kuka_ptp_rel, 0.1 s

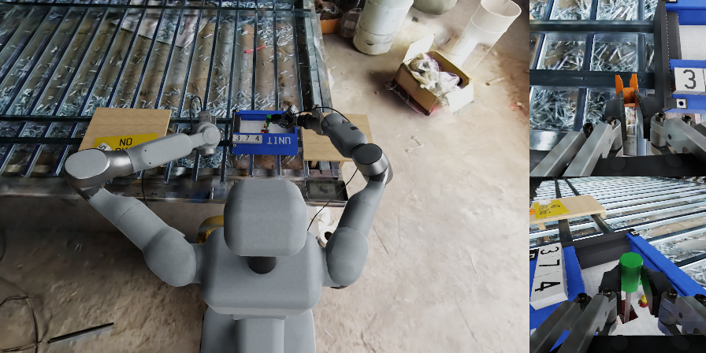R joints 29 63 -98 45 106 14 -53, 730 -26 186, 35 89 -31, 93 -37 -4, 22. L joints -55 -40 89 -110 -149 12 -60, 588 215 212, 59 7 -80, 13 -99 1, 11. Camera -197 8 1206, 51 -1 -86, 2 -100 3

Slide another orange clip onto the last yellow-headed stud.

R: GRIP(0.0)
L: PTP_REL {A1 1.14, A2 -0.35, A3 -1.26, A4 1.37, A5 1.39, A6 1.83, A7 1.65}
L: GRIP(0.0)
